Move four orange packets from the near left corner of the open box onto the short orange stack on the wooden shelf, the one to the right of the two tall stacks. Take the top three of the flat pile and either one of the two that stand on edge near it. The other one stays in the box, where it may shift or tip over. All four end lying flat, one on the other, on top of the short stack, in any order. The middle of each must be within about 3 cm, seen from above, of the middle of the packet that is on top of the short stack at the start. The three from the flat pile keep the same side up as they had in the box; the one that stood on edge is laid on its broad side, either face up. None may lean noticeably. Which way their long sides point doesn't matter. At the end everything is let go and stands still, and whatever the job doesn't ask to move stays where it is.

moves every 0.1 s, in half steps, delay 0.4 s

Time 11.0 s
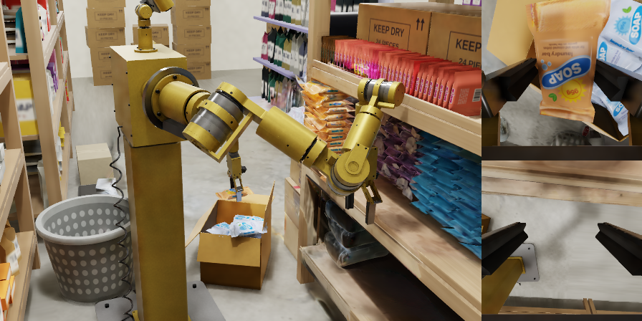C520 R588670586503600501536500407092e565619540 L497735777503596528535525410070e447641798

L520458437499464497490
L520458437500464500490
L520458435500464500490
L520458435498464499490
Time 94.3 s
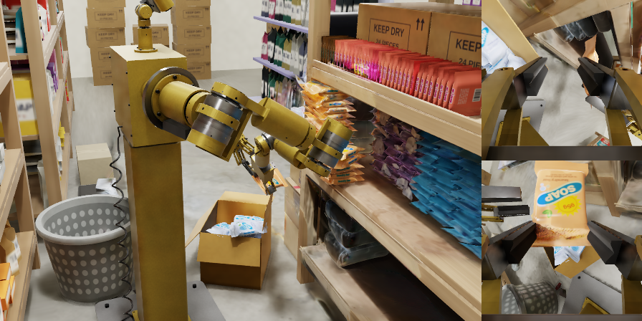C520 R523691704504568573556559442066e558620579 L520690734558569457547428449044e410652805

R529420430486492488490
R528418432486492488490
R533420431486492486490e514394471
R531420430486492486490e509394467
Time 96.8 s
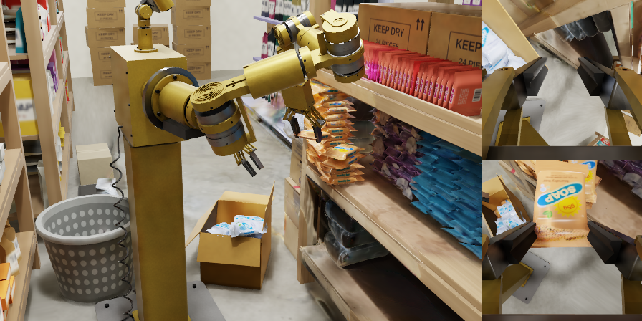C520 R561628647530588537577501436066e566552554 L520690734558569457547428449044e410652805

R503506503
hold
hold
hold
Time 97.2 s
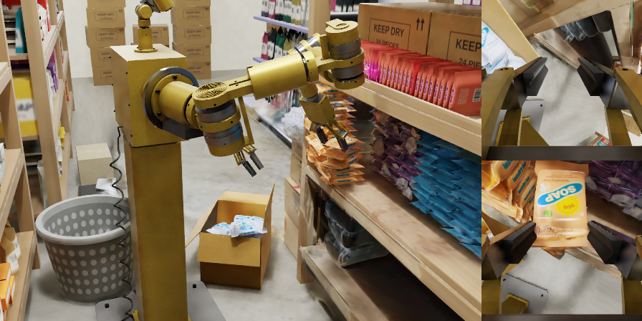C520 R582639659543582538568499427066e568558560 L520690734558569457547428449044e410652805

R500502500500500500504
R500506500
R500506500
R498506499
R500504500
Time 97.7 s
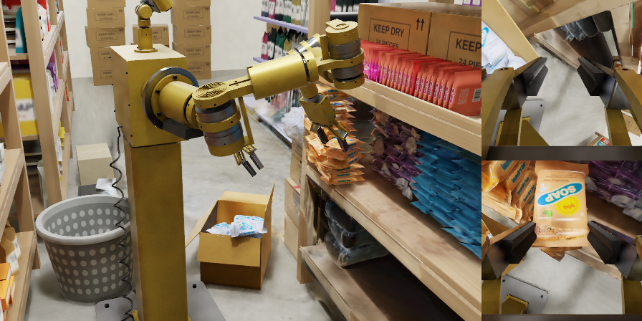C520 R583639659543582538568499427066e568558561 L520690734558569457547428449044e410652805

R500506500
R500506500
R501506498
R500504500
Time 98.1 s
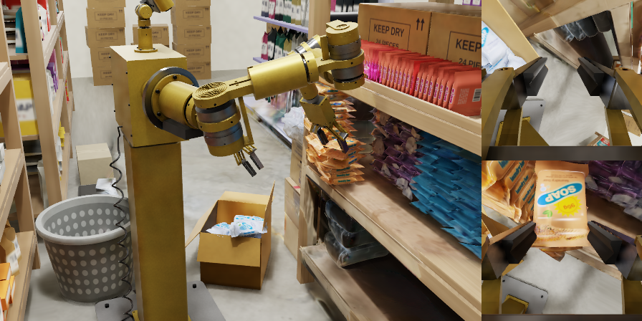C520 R583640659543582538568499426066e568558561 L520690734558569457547428449044e410652805

R500506500
R500500500
R500500500
hold
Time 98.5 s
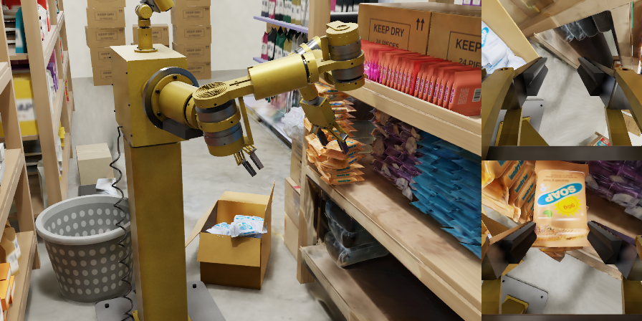C520 R583641659543582538568499426066e568559561 L520690734558569457547428449044e410652805

hold
R500500500500500500518
R500500500500500500518
R500500500500500500515
hold
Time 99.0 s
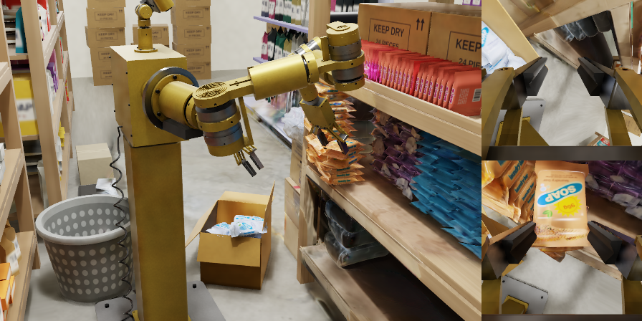C520 R583641660543582539568499426066e568559561 L520690734558569457547428449044e410652805

hold
hold
hold
R480462481
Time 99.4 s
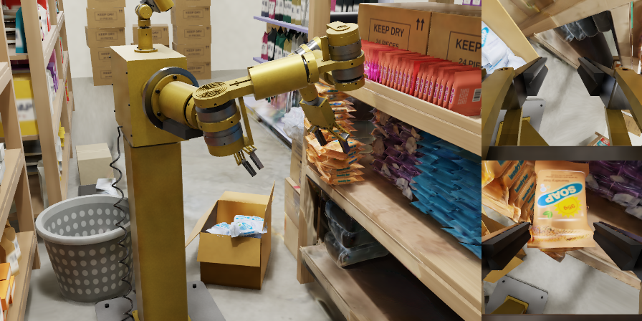C520 R583641660543582539568499426083e568558561 L520690734558569457547428449044e410652805

R461426464
R447418481498510506508
R439434496492520514508
R430442508489520515507
R427442509489522515500
R427444509489522517500
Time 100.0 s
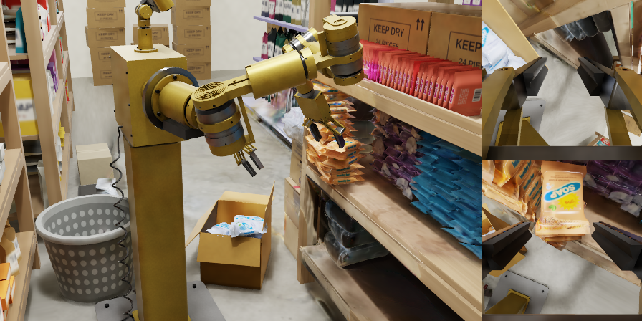C520 R577634655542583536567499425084e566554561 L520690734558569457547428449044e410652805

R428444512491522518500
R429444510491522518500
R428444507489522517500
R458468508494512508500
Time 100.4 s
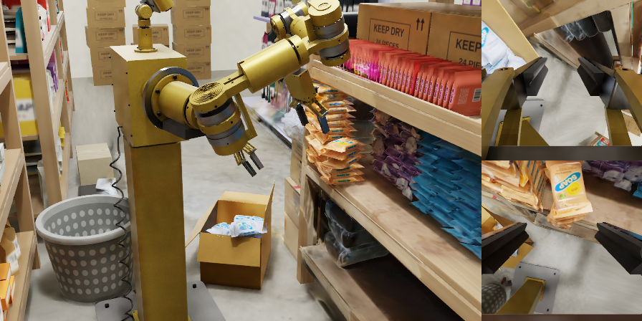C520 R563622654536590523553500415090e559544573 L520690734558569457547428449044e410652805

R485490509
hold
hold
L497512503506502502500e504498502
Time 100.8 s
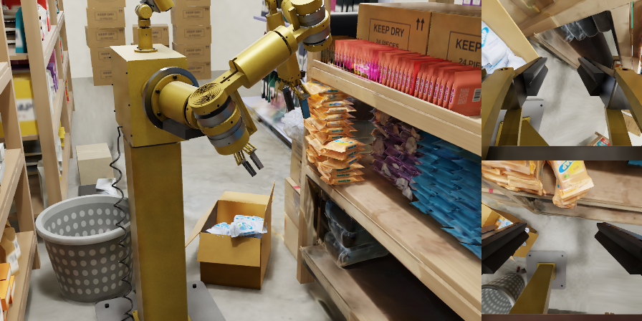C520 R549611655528595511539499408090e551538585 L520690734558569457547428449044e410652805

L485546509518512503500e510494508
L471588523534526506500e514486519
L458624550549536507500e522478526
L446646579560544512500e524472531
L431658610567550517500e528468533
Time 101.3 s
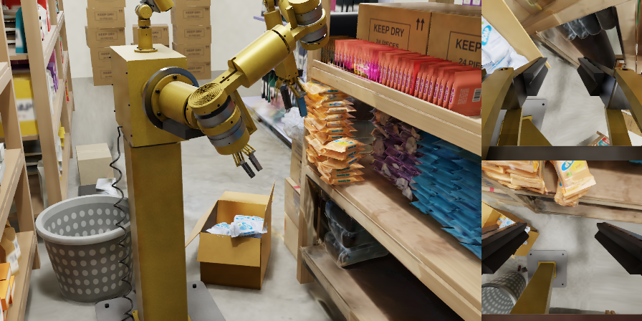C520 R548611656527596511538499408090e549537587 L518693734556571458547431446044e411651805

L428648639566552519500e527466535
L423632661565552520500e523464533
L424606670560548523500e520468530
L433578658552540521500e516472524
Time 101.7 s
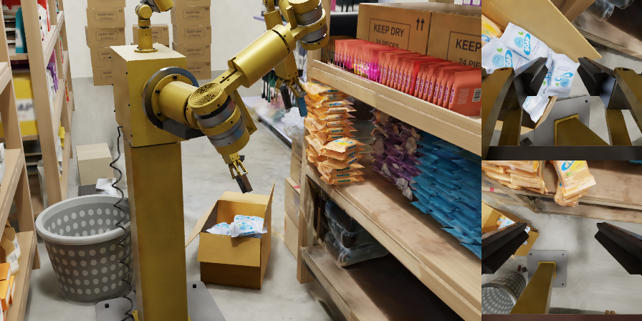C520 R548611656527596511538499408090e549537587 L508720746541587474530460413044e415647810

L449550630538530518500e512478518
L470526583523518512500e506486511
L492508536509506504500e503494503
L500502506
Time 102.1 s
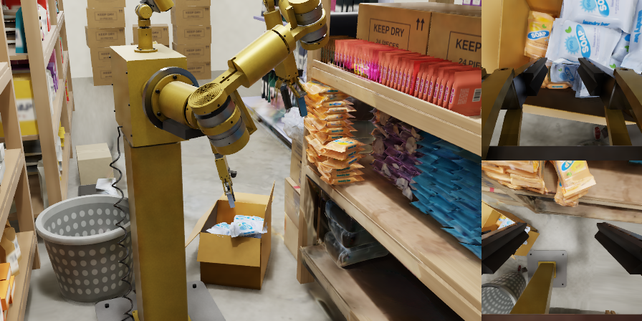C520 R548611656527596511538499408090e549537587 L492745777522597504496505400044e419641815

hold
hold
hold
L500508500e502502496
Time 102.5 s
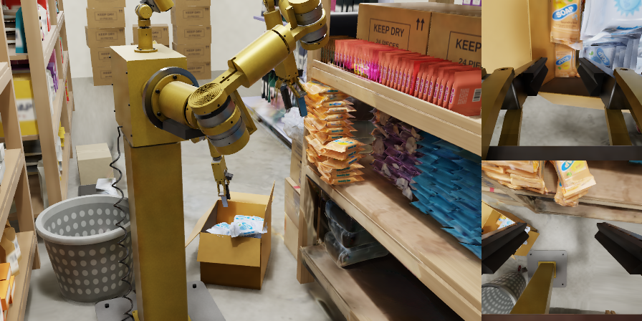C520 R548611656527596511538499408090e549537587 L487750792516597516484519403044e421638818

L501530498499498502500e505510489
L500558494e511518479
L499582491497498503500e515526469
L496600494e515530463
L496608498499498502500e517534453
L493608501e519536447
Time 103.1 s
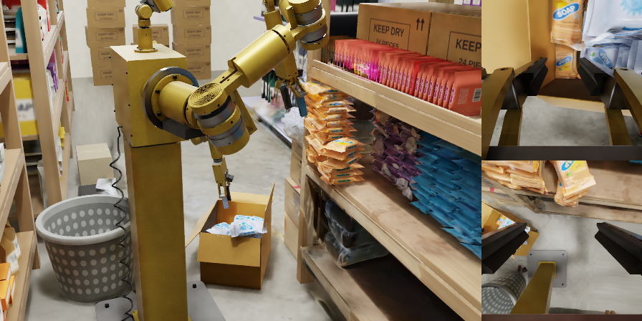C520 R548611656527596511538499408090e549537587 L488754792516597516484519403044e421640816

L495600502e518534445
L497590507e518532447
L499576508503502499500e515528448
L501558509e511522457
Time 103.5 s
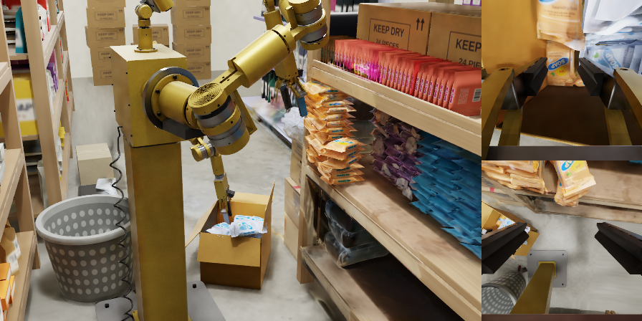C520 R548611656527596511538499408090e549537587 L488774792515598515485517403044e424645809

L500542506503502499500e507516466
L503524503e504510480
L498510499e500504494
hold
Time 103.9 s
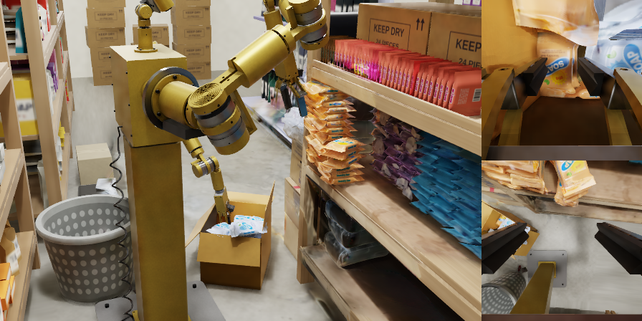C520 R548611656527596511538499408090e549537587 L488792794516597516485518403044e427651799

hold
hold
hold
L500502500
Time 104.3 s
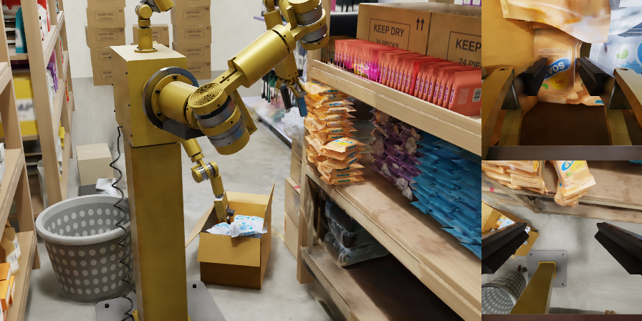C520 R548611656527596511538499408090e549537587 L488796795517597517484519403044e429653795

L500504500
L500504500501502498500
L500504500
L497506501
L500506500
L500506500
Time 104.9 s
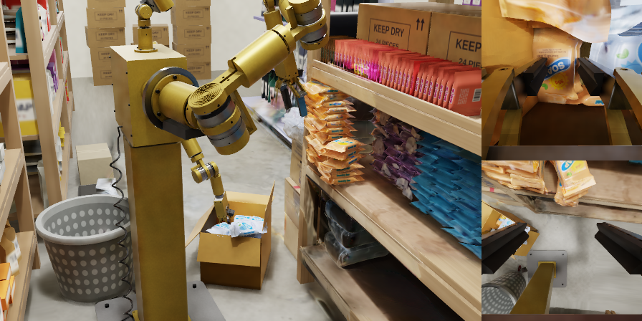C520 R548611656527596511538499408090e549537587 L489796795517597517484519403044e429653794

L500506500
L500506500
L499504497
L500500500
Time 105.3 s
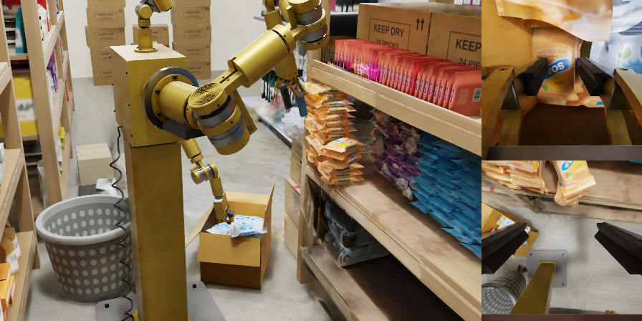C520 R548611656527596511538499408090e549537587 L488797795518597517484520403044e428654794

L500500500
hold
hold
L499504493
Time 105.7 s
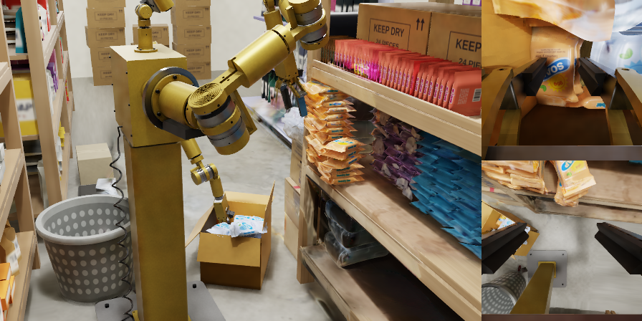C520 R548611656527596511538499408090e549537587 L489798795518597517484520403045e429654793

L498510488
L497508477
L498504469
L500500500
L500500500
L500490496
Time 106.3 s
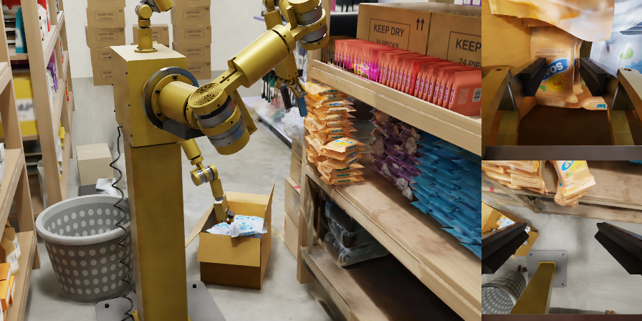C520 R548611656527596511538499408090e549537587 L489799795518597518483521404048e429655792

L498488495
L498496499
hold
hold
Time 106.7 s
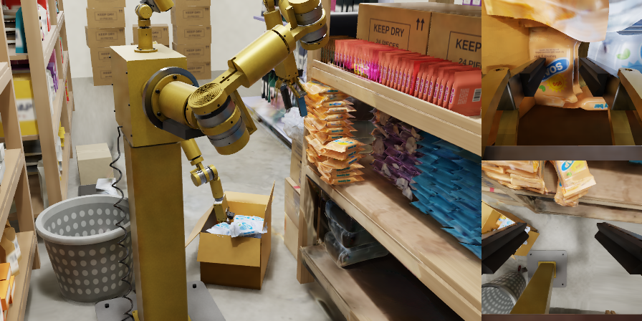C520 R548611656527596511538499408090e549537587 L488799793517597517483520404048e429655791

hold
hold
L500500494
L500502489
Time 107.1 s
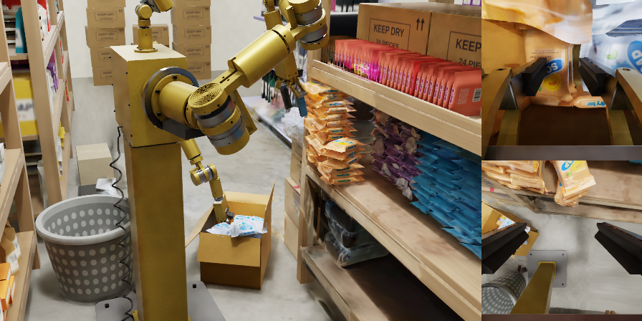C520 R548611656527596511538499408090e549537587 L488798791518597516483519403046e429654792

L499502487
L501502487
L500502489
L500502489
L500502489
L500502489
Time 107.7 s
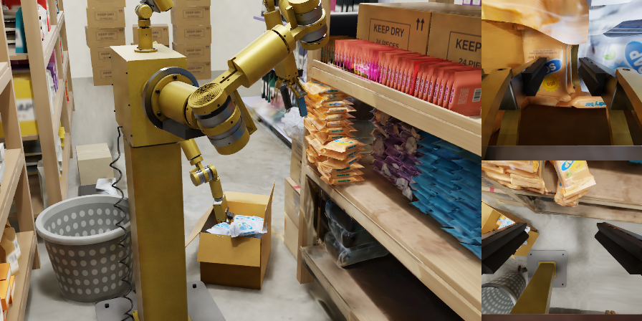C520 R548611656527596511538499408090e549537587 L488798790518597517483520403046e429655791

L499500491
L499500491
L499500493
L500500494
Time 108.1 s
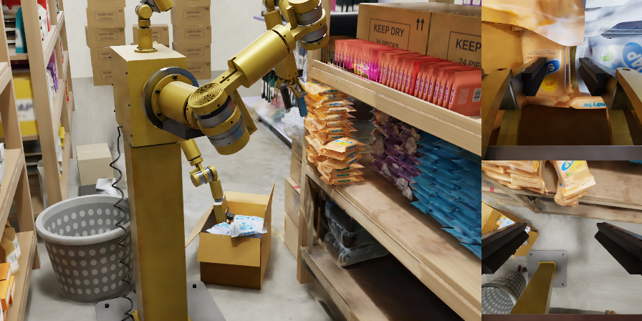C520 R548611656527596511538499408090e549537587 L488798790517597517484520403046e429655790

L500500494
L500502494
L499502493
L499500491
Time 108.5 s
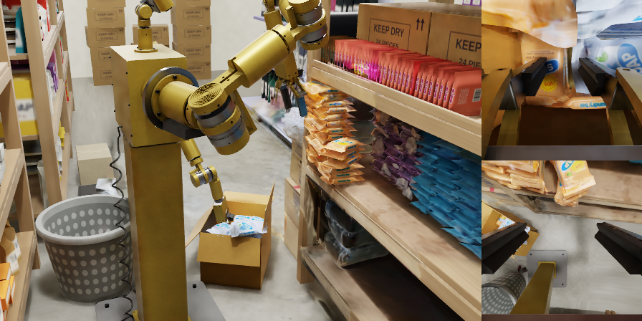C520 R548611656527596511538499408090e549537587 L488798788517597517483520404046e429655790

L499500491
L500500494
L500500494
L500500494
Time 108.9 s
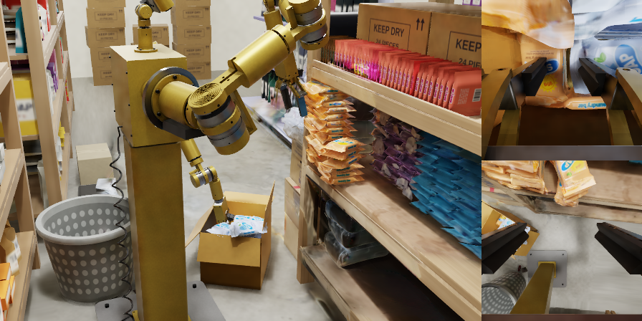C520 R548611656527596511538499408090e549537587 L489798788518597517483520404046e429655789

L500502494
L500502494
L500500496
L500500496
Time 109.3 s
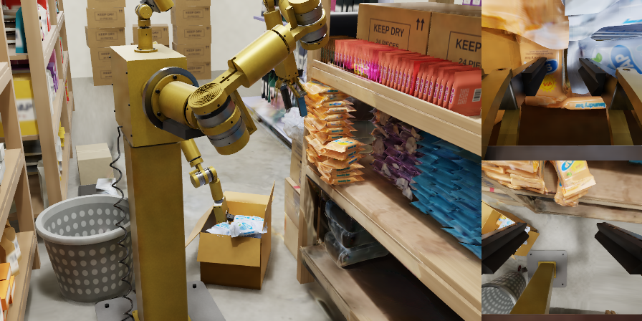C520 R548611656527596511538499408090e549537587 L489798787517597517483520403046e429656789

hold
hold
L500500500
hold
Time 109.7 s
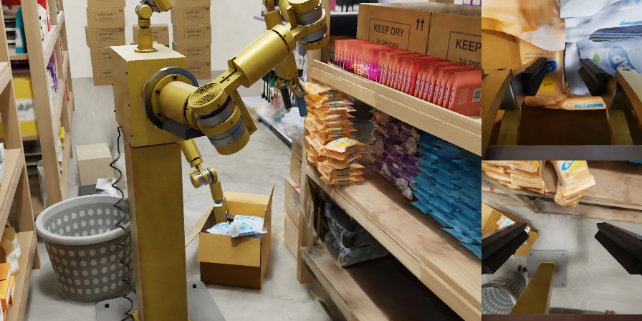C520 R548611656527596511538499408090e549537587 L489798786518597517483520403046e429656788

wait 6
L499500497
L499500493
L499500491
L497500492
L498494495
L498490499
L499482517499500502527
L500474537500500500527
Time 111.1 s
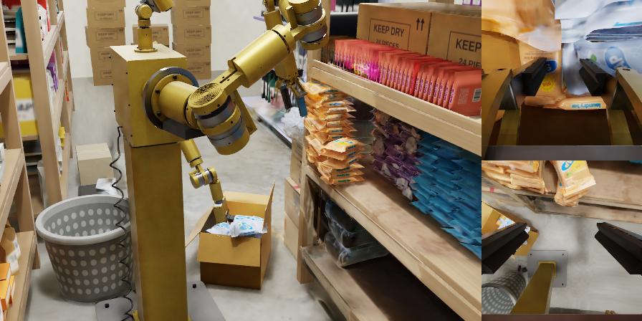C520 R548611656527596511538499408090e549537587 L489798785518597517483520403046e429656788

L500472548500498500531
L497472550500498500516
L500482532500500500509
L500494515
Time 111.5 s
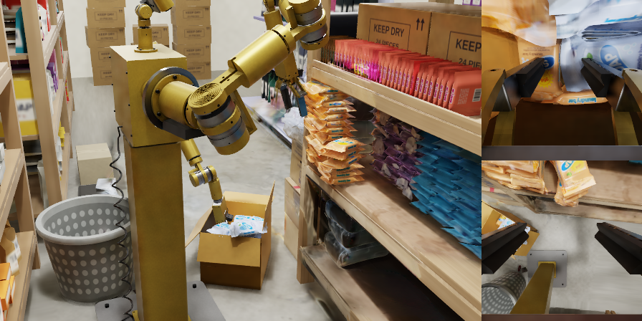C520 R548611656527596511538499408090e549537587 L487796784517597516483519403061e428655791

hold
hold
hold
L501506498e501504492
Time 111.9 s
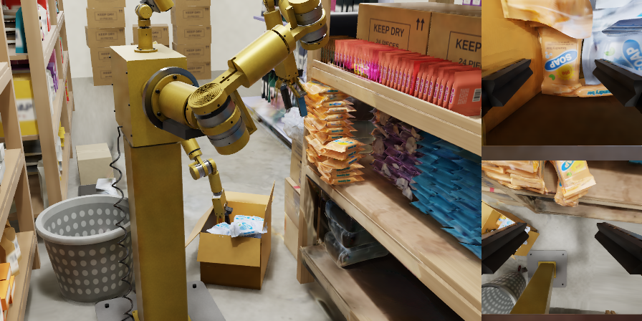C520 R548611656527596511538499408090e549537587 L486792793516597516484519403083e426652798

L501524498e507510477
L502540496e516514461
L505542498e519516454
L510536497e519514454
L510522497e514510467
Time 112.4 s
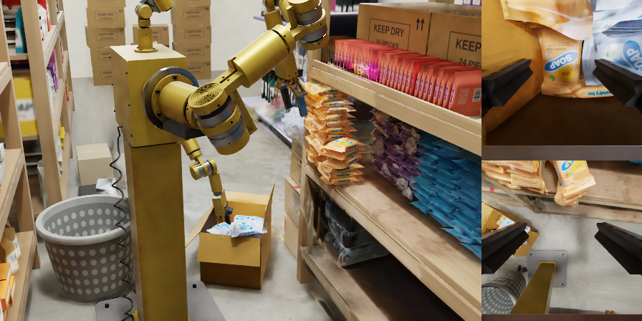C520 R548611656527596511538499408090e549537587 L487793792516597516484519403083e427652797

L508508497e506504485
hold
hold
hold
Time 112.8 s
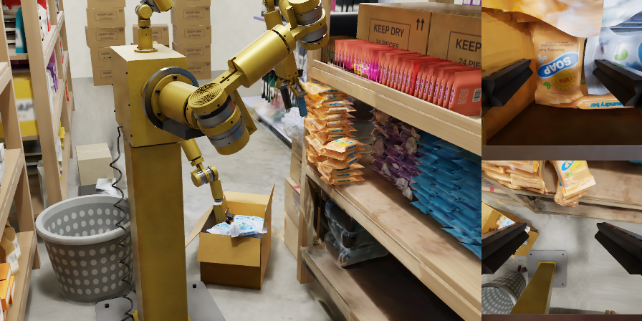C520 R548611656527596511538499408090e549537587 L488800793516597516484519403083e430655790

hold
L498502504503498499500e497502497
L498504510510498497500e497506486
L497504507510500497500e497508481
L497502501e497504490
hold
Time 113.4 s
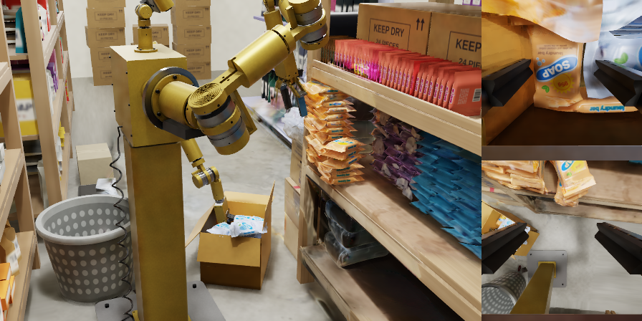C520 R548611656527596511538499408090e549537587 L489801792516597517484519403083e431656788

hold
hold
hold
L497500503
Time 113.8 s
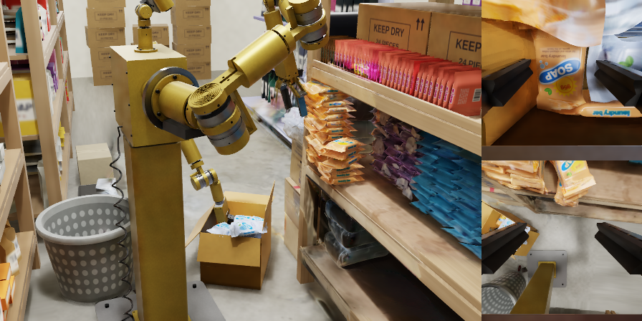C520 R548611656527596511538499408090e549537587 L490801793518596521484524404083e431656785

L494500504502498501500
L495508502
L499518497
L500514500
L501506498
L500502500500500500460
L500500500500500500460
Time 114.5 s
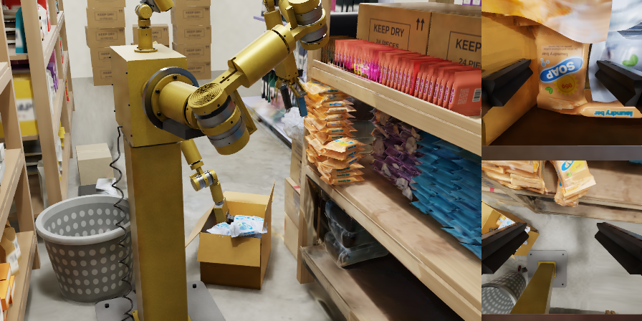C520 R548611656527596511538499408090e549537587 L489802794518596522485525404083e431657784

L500500500500500500460
L500500500500500500460
L500500500500500500460
L500500500500502500460
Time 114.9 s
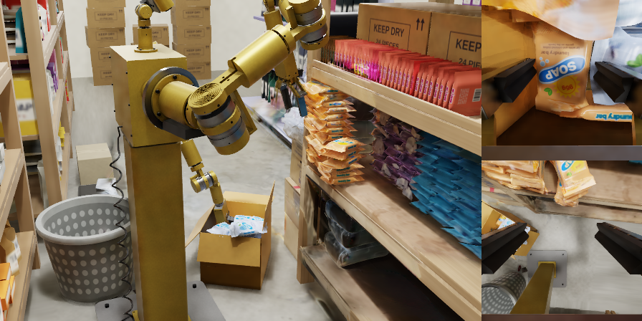C520 R548611656527596511538499408090e549537587 L489803794518596522486525404073e431658782

L504454500
L509406499
L515384506
L512384507
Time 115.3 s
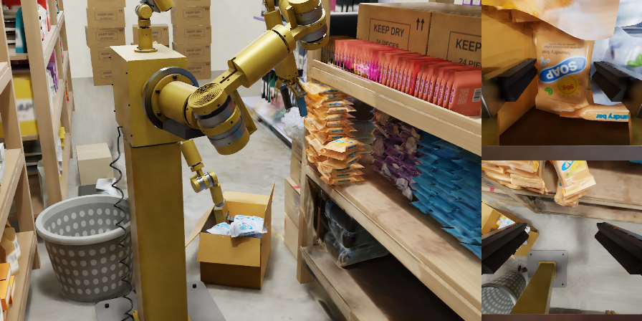C520 R548611656527596511538499408090e549537587 L489803794518596522486525404071e431657784

L520386504
L528388501
L527386498
L522386498
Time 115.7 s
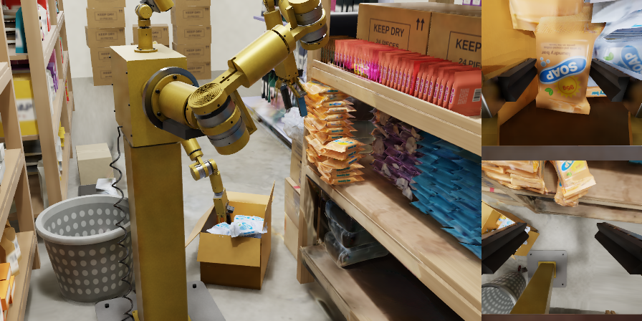C520 R548611656527596511538499408090e549537587 L488786792516596522484524404071e428652798

L518396494499490497490
L515406491499482497490
L516424472500472500490
L519438458500464500490
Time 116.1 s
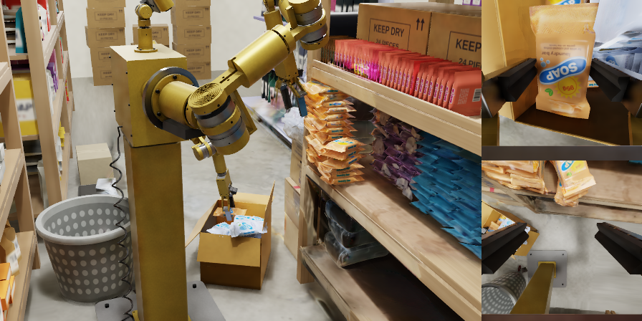C520 R548611656527596511538499408090e549537587 L492763792517596522484525404071e428645808

L526446442499464497490
L527450440499466497490
L526454437497466497490
L526454437499464497490
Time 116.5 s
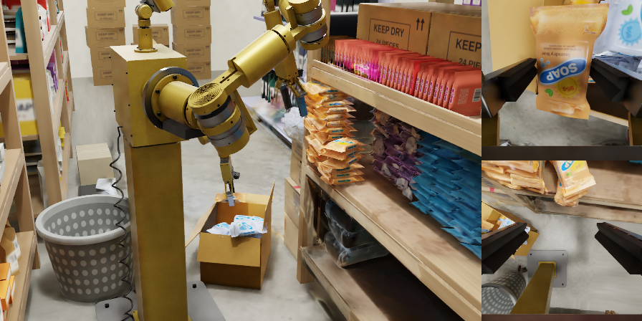C520 R548611656527596511538499408090e549537587 L493746790512596526501526403071e432642809

L523456438498464499490
L526456433498464499490
L524456436499464497490
L525456435499464497490
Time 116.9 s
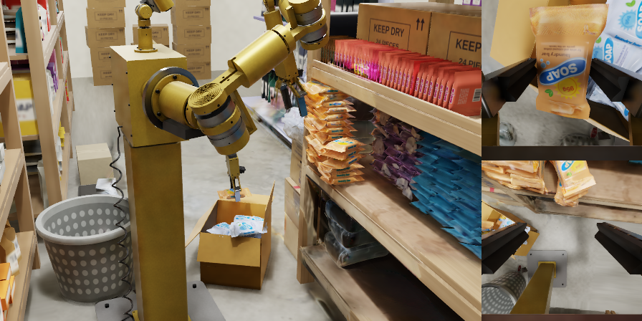C520 R548611656527596511538499408090e549537587 L497736780505596528528526408071e442645798

L522458436498464499490
L523458434498464499490
L522458436498464499490
L522458436499464497490
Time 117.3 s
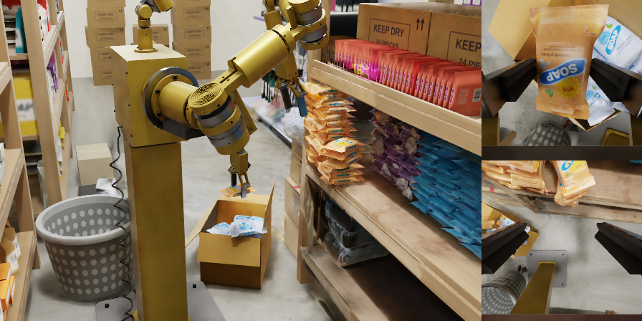C520 R548611656527596511538499408090e549537587 L500727768498596529553526419071e453644785

L522458436501464498490
L519460434500464500490
L521458433498464499490
L520460435498464499490
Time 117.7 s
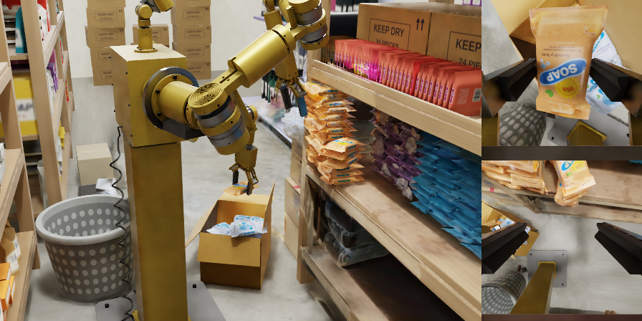C520 R548611656527596511538499408090e549537587 L503719756490596527574525438071e463641772

L520460435499464497490
L520458435501464498490
L515470452500480500490e527454470
L510480471498494499490e519466491
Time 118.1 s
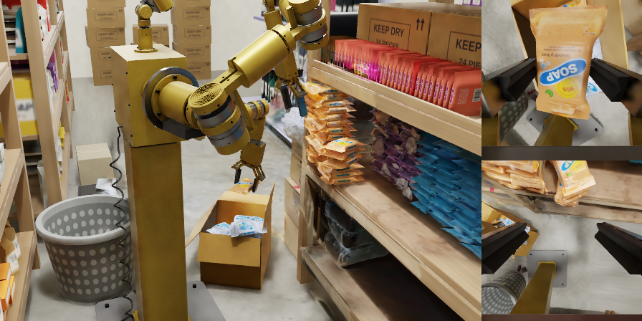C520 R548611656527596511538499408090e549537587 L506711743483596523589525461071e470634759

L510486491
L508490490501496498490
L505492487
L505494487
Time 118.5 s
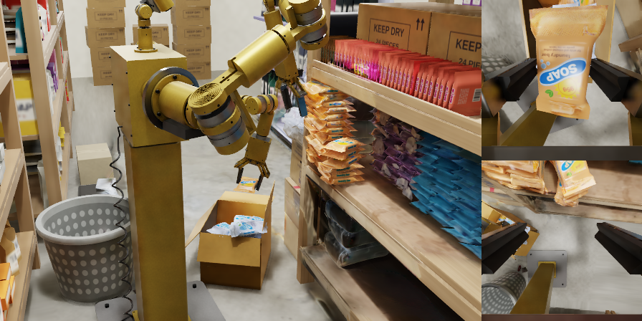C520 R548611656527596511538499408090e549537587 L509705731479596519595525479071e475626750

L505494489500498500490e513478501
L504494491e513476505
L507492499
L505492498502498501490
